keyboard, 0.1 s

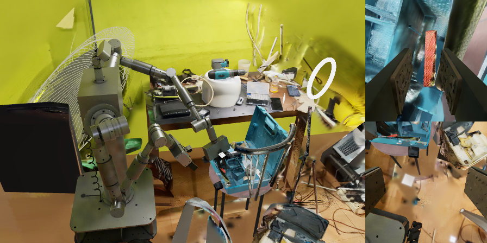R 39 1059 1203, 53 82 23, 40 0 -92, 75. L 232 1319 1478, 32 94 -15, -82 20 -53, 25. Camera 1376, 0 56 83, 100 0 0

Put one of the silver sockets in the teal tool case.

R> x1 L> a1 r6 w1 x1
